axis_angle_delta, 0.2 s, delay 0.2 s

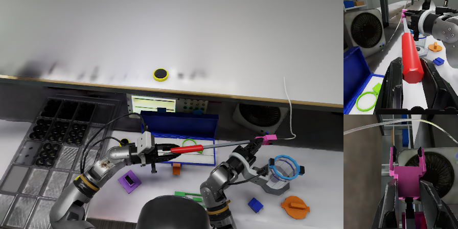R 352 -223 182, 74 -67 -3, 0 4 -100, 22. L 294 21 188, 25 -97 -4, -97 -25 0, 18. Camera -23 10 820, 57 5 -82, 10 -99 1

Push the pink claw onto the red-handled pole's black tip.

right position: -0.3 0.7 0.1; rotation: -0.97 0.20 -0.14 0.4; gripper: 0.0
left position: 0.0 0.0 0.0; rotation: -0.96 -0.19 0.20 0.3; gripper: 0.0
